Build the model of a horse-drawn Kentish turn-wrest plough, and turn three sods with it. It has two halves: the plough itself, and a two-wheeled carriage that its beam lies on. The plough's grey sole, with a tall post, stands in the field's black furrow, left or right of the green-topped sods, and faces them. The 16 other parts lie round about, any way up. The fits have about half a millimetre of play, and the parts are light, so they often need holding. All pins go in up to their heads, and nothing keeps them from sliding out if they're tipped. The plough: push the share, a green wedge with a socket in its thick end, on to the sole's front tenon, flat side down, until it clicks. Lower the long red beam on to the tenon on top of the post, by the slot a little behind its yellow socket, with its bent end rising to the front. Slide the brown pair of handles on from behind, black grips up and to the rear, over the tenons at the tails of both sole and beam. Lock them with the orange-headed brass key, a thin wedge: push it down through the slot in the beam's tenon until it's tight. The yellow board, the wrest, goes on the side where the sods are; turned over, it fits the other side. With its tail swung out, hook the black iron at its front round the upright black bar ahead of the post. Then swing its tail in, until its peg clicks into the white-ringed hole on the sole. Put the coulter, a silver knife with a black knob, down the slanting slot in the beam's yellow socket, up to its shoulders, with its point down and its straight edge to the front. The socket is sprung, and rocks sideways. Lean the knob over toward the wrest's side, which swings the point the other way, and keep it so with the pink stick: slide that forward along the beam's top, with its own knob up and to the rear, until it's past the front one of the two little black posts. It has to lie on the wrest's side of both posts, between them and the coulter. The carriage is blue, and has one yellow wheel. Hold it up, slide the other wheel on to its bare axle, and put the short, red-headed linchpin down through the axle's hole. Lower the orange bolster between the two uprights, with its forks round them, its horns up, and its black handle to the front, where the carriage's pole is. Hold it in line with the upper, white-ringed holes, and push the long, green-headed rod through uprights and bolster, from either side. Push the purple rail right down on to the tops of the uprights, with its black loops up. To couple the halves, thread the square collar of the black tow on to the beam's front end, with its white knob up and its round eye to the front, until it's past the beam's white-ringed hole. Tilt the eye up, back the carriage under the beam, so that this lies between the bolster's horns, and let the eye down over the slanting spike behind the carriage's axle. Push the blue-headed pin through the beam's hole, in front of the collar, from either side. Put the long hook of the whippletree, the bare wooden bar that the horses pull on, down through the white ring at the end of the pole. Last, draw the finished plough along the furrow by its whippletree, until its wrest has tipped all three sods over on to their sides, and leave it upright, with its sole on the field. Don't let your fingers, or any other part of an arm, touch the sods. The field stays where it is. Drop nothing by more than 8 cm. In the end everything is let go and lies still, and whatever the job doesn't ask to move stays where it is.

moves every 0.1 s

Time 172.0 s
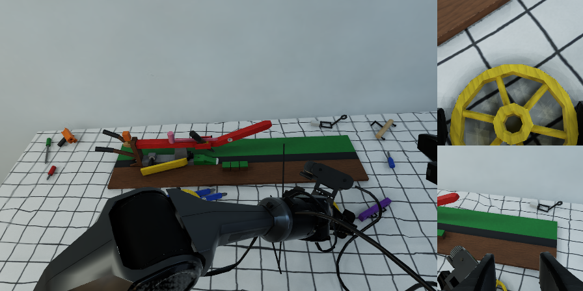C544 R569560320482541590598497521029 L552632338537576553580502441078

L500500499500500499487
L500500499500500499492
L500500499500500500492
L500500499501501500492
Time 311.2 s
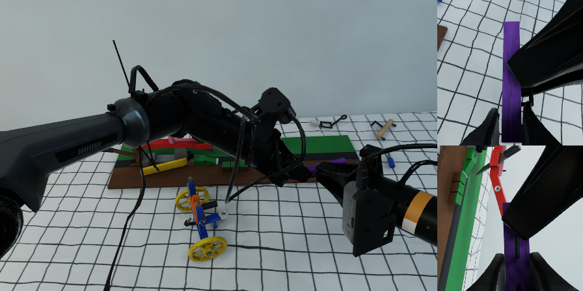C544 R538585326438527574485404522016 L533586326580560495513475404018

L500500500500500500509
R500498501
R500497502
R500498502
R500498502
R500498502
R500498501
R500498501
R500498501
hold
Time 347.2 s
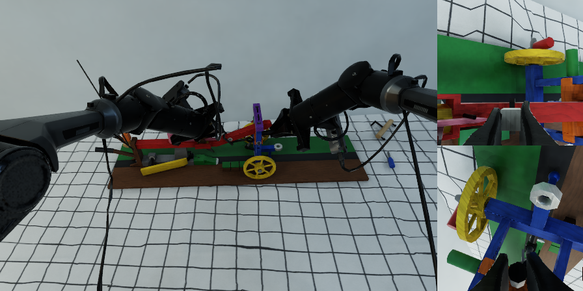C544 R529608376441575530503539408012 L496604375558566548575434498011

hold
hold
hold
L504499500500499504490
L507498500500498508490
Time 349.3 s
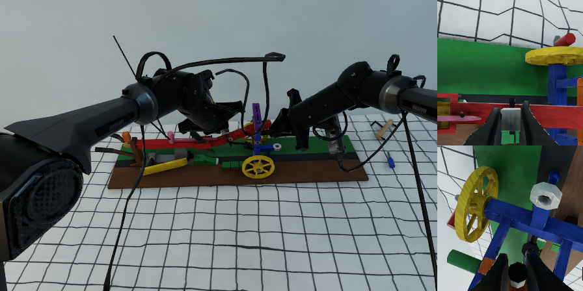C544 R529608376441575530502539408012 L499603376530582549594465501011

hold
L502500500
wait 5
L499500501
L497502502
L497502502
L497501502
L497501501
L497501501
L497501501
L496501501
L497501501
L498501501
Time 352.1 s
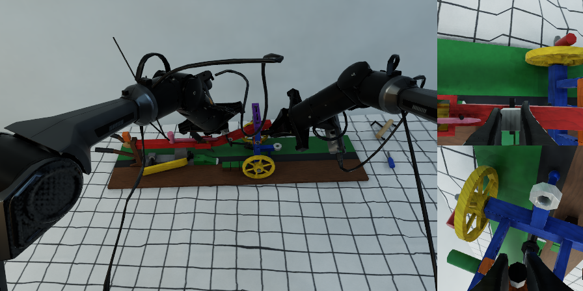C544 R529609376441575530502539408012 L499603376531581549593464501011

L497499500
L497499500
L497499500
L498499499
L498500499
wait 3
R500500500500500500514 L499500500500500501514
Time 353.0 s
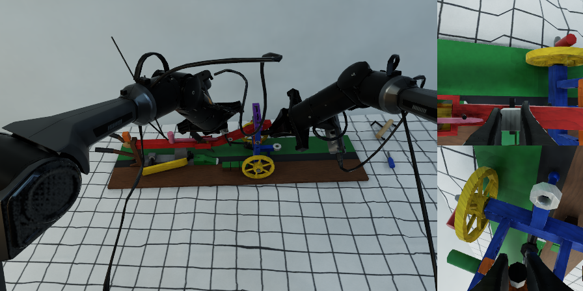C544 R529609376441575530502539408013 L498603376531581549593464501012

R500500500500500500507 L499500500500500501512
L500500500500500501508
L504498500
L505497501
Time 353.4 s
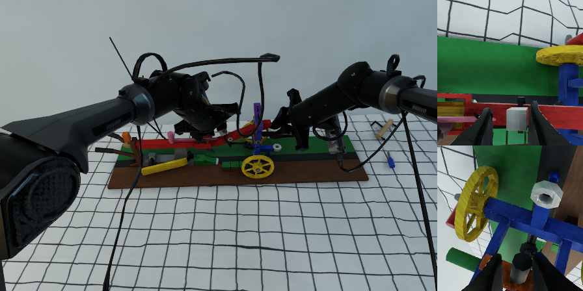C544 R529609376441575530502539408020 L496604376529583548594466502022

L504497501
L504497501
L504497501
L504497501
L504497501
L503498501
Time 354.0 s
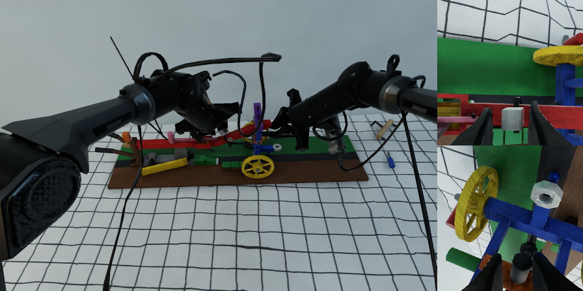C544 R529609376441575530502539408020 L497603376529582549594466501022

hold
hold
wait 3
R509492497 L498492493
R517484494500500499500 L496483487
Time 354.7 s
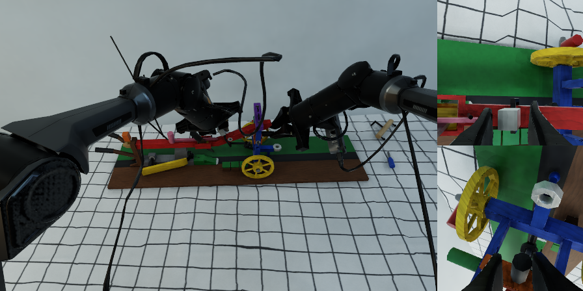C544 R529608376441575530502539408019 L497603376530582549594465501022

R529479496506500495500 L486468480502501500500
R537478498511501491500 L477457474504502501500
R550493503517499482500 L467451468508504503500
R561506509522499475500 L460449465511505505500
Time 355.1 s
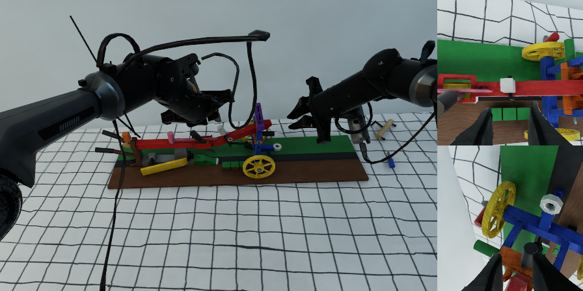C544 R541601376448576540507550414019 L492587367531578554594465496022

R570521510523497468500 L455452462513505506500
R575529509522495465500 L454453460515505506500
R576530505520492462504 L454458456516505507500
R575528501519490460500 L455462453516505507500
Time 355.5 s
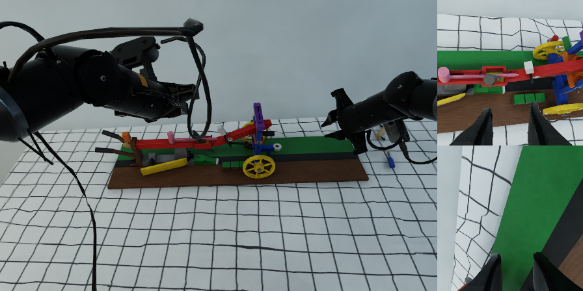C544 R565611378474579556533561428021 L477571354531570565595472485022

R572522495517488458506 L455469449517505508500
R569517492516487457500 L455475446518505509500
R562512487513485458500 L459483445518504510500
R556509485512483458500 L462489446517503510500
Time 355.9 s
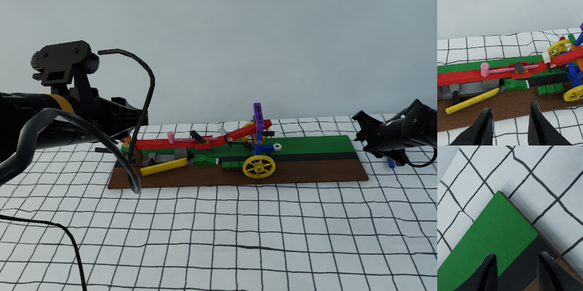C544 R587618375500575566568548445026 L463562335529558576596485475022

R549505482510482458505 L468496452515502509500
R545502481510481458505 L471501458513502509500
R536507481506482463500 L478504469510501508500
R529514481503484469500 L484505476508501507500
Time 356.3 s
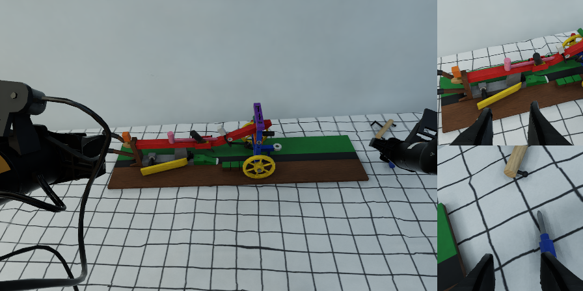C544 R601620369516566573592518464030 L454561322526548584596498471022

R518516484500486477500 L492505486504500503500
R511518486498489483500 L495504494
R505514491498493490500 L497503498
R503508494499496494500 L498503499
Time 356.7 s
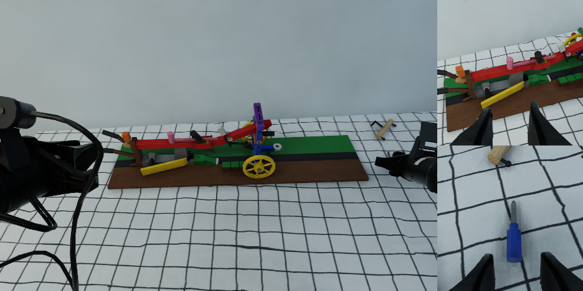C544 R604624365518564575597502475030 L453561320526546585596500471022

R501504497500498497500 L498503499
R501504498 L498503499
R501504497 L498502500
R500504497
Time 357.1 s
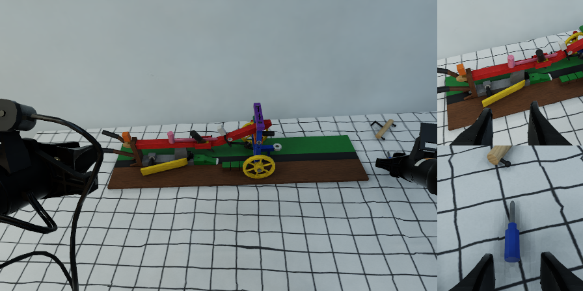C544 R605624365519563575597501475030 L453561320525546585596501471022

R500504498
R500502499
hold
hold
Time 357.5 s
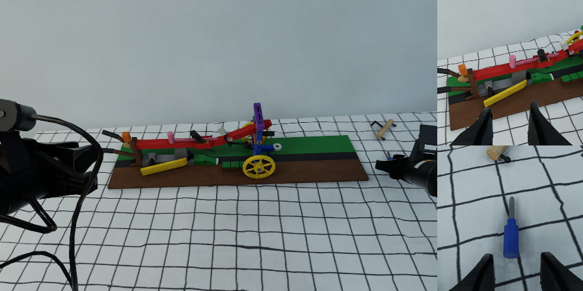C544 R605625364519564575597500476030 L452562320525546585596501471022

hold
hold
R500504505498501501500
R500508510496503501500
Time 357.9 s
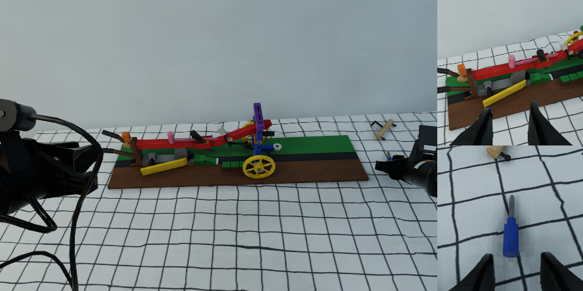C544 R605626365519564574597499476030 L453562320525546585596501471022

R501510514496503501500
R500509516497502502500
R499509515
R499508514
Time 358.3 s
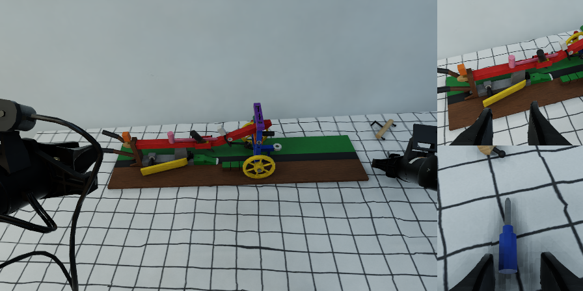C544 R606630368520567571596499474030 L453562320525546585596501471022

R498504510
R498500507
R498498506
R498497505
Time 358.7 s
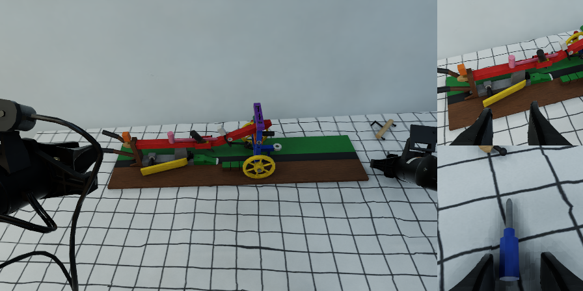C544 R606631369520567571597498474030 L453562320525546585596501471022

R498497505
R498497504
R498498503
R498500502
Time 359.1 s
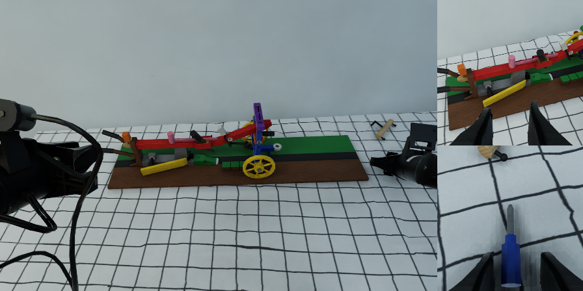C544 R606631370520567571596499474030 L453562320525546585596501471022

R498500501500500500477
R498500500500500500477
R499500500500500500489
hold
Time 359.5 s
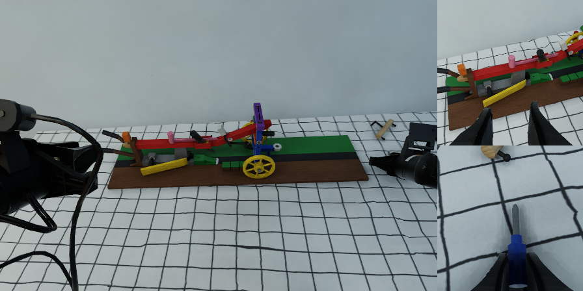C544 R606631371520567571596500474012 L453562320525546585596501471022

hold
hold
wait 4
R499487500
R498474501
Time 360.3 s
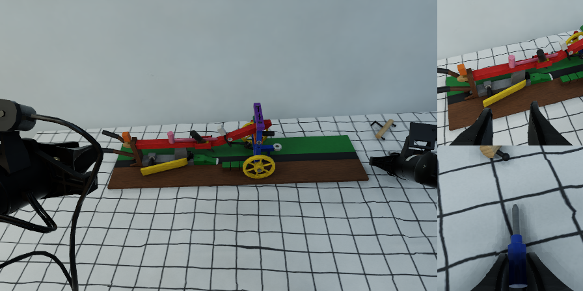C544 R606630370520568571596499474012 L453562320525546585596501471022

R478462509504499504490
R459455518509498507490
R440455520512497511490
R431456519512496512490
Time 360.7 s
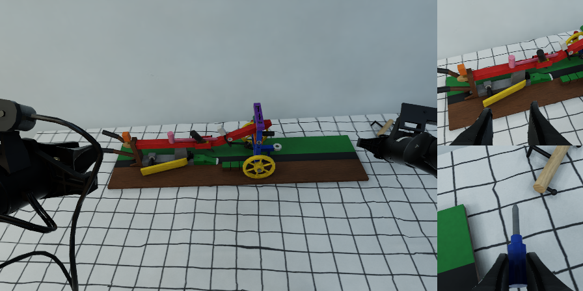C544 R592618375513563576597509476012 L453562320525546585596501471022

R428457514511496514490
R428457510511496515490
R428457504509496517490
R428457500509496518490
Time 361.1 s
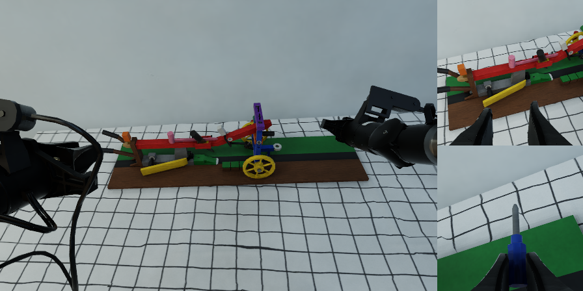C544 R567606379499556583594528483012 L453562320525546585596501471022

R427456495508495518490
R427457490507494519490
R429457485505494519490
R430457481504494520490
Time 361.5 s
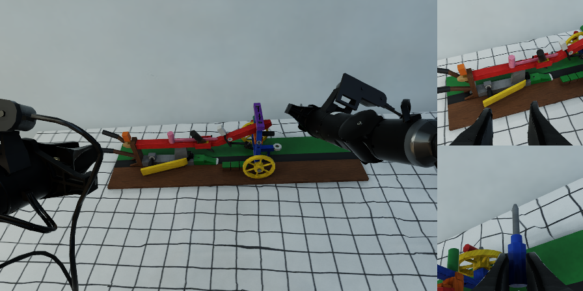C544 R542594376482548586587548491012 L453562320525546585596501471022

R431457476503493520490
R432457472502493520490
R434461466501492520490
R435464462499493521490
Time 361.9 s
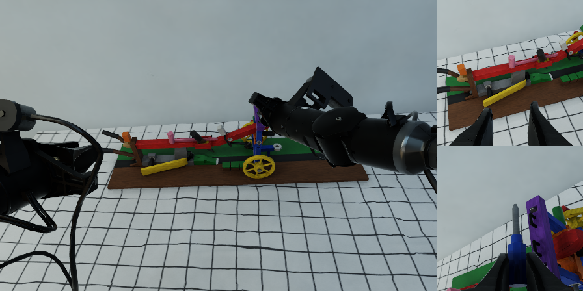C544 R518583366464542583575566498011 L453562320525546585596501471022

R453498472499498515490
R470530483498504510490
R486556493499504506490
R492572497500500503490
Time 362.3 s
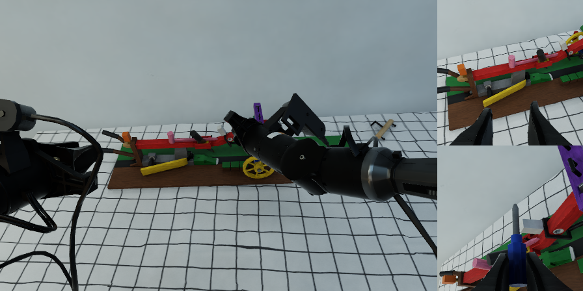C544 R508592360461540583567574495011 L453562320525546585596501471022

R491564495500495504490
R486551492500491506490
R490527501500492505490
R495510512501496504490
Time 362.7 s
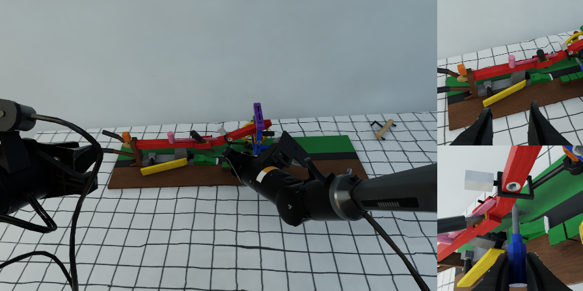C544 R504609358454540579564577498011 L453562320525546585596501471022

R501500513
R501496510
R501496505
R501497504
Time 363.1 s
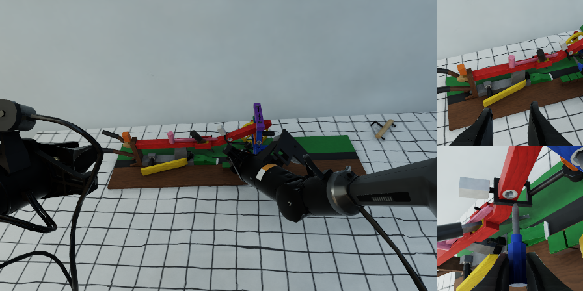C544 R504610360453540579563577498011 L453562320525546585596501471022

R502497504
R502496504
R501496503
R500497502
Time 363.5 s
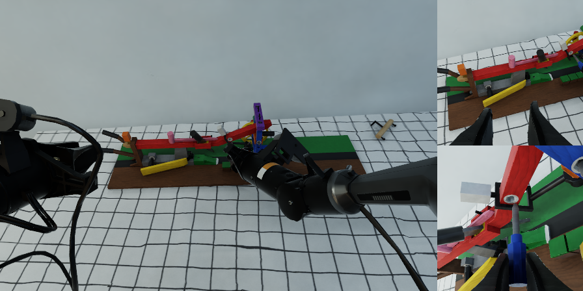C544 R504609361453539579563578499011 L453562320525546585596501471022

hold
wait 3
R499501501
R497502503
R497502502
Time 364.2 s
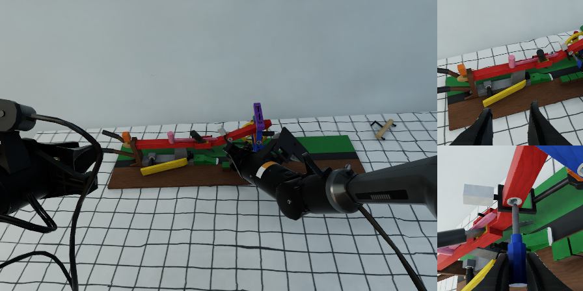C544 R504609362453538580563578500011 L453562320525546585596501471022

R498502501
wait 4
R499500501501500500490
R499500503502501501490
R500500504
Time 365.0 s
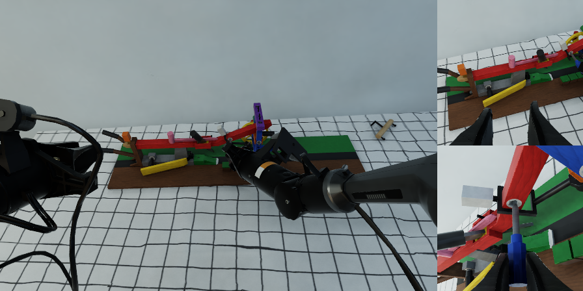C544 R504609363453537580563578500011 L453562320525546585596501471022

R501499505
R501499505
R501499506
R501500504
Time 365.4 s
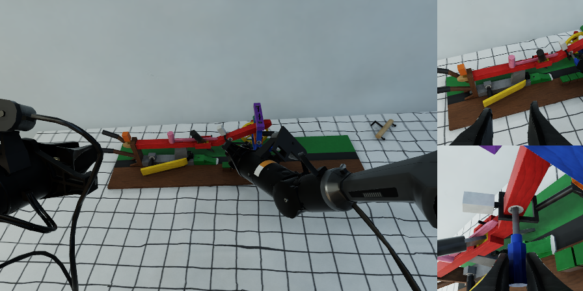C544 R503609364454536581562578501011 L453562320525546585596501471022

R501500502
hold
hold
R501500504
R501500507
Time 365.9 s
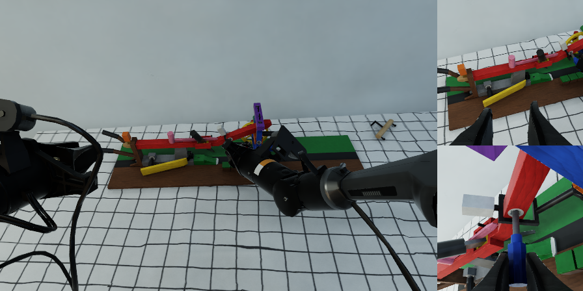C544 R504609365454536581562578501012 L453562320525546585596501471022

R501500507
R501500507
R501500507
R501500507
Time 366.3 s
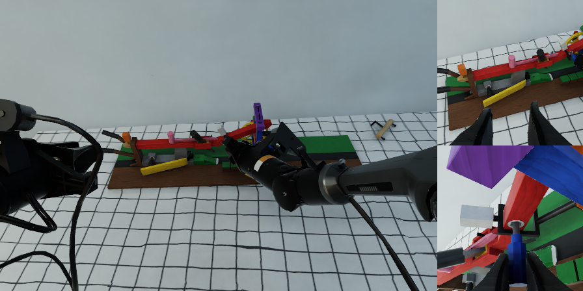C544 R504609368454536581562578501012 L453562320525546585596501471022

R501500507
R501500508
R501501507
R501501504
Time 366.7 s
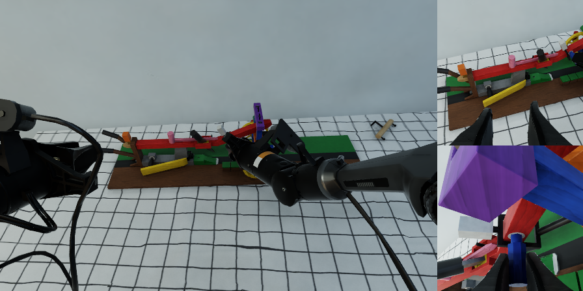C544 R504609370453536581562578501012 L453562320525546585596501471022

hold
hold
hold
R501501501500500500514
R501501500500500500512
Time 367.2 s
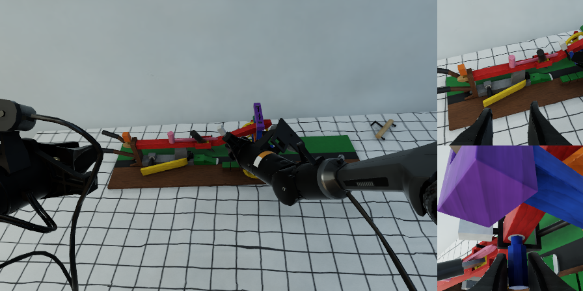C544 R504609370453536581562578501018 L453562320525546585596501471022

R501501500500500500508
hold
hold
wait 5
R505496490
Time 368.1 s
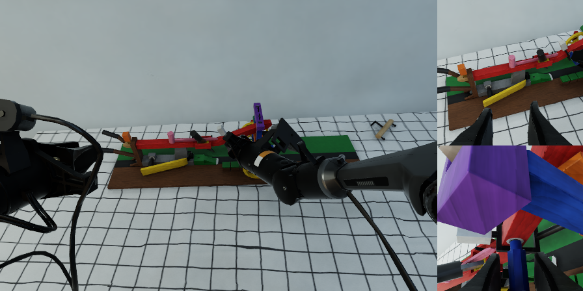C544 R504609370454536581562578501022 L453562320525546585596501471022

R510492481
R500473477498496502500
R487453478498492505500
R480435484497490504505
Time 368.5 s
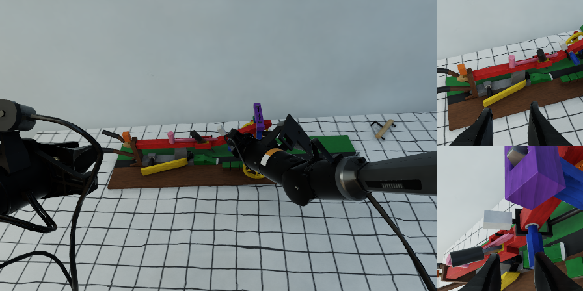C544 R504601365449537578560580501023 L453562320525546585596501471022

R479425488497489503505
R493420494498495499500
R508421498499501496500
R527441509499508491500
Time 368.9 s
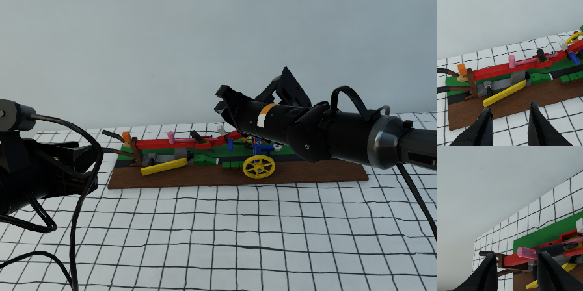C544 R501576363445538574560580504026 L453562320525546585596501471022

R530464512499511492500
R543473521499517489500
R552495531498519485500
R560512539497521482500
